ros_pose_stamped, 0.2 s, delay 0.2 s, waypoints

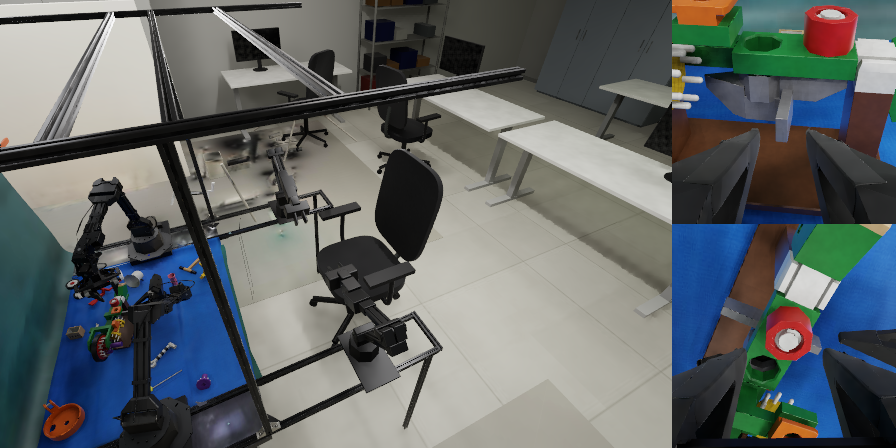R 115 -70 158, -2 1 -100, -97 -24 2, 41. L 54 -34 79, 99 -11 -13, -11 -99 -1, 24. Camera -346 1033 1182, -32 -70 -63, -91 42 0
right_pose: {position: {x: 0.1154, y: -0.0705, z: 0.1579}, orientation: {x: 0.787, y: -0.617, z: -0.010, w: 0.002}}
right_gripper: {position: 0.0409}
left_pose: {position: {x: 0.0543, y: -0.0344, z: 0.0793}, orientation: {x: 0.751, y: -0.044, z: 0.658, w: 0.035}}
left_gripper: {position: 0.0243}

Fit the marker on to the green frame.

right_pose: {position: {x: 0.1139, y: -0.0680, z: 0.1596}, orientation: {x: 0.786, y: -0.618, z: -0.012, w: -0.001}}
right_gripper: {position: 0.0416}
left_pose: {position: {x: 0.0512, y: -0.0348, z: 0.0807}, orientation: {x: 0.753, y: -0.048, z: 0.655, w: 0.035}}
left_gripper: {position: 0.0250}
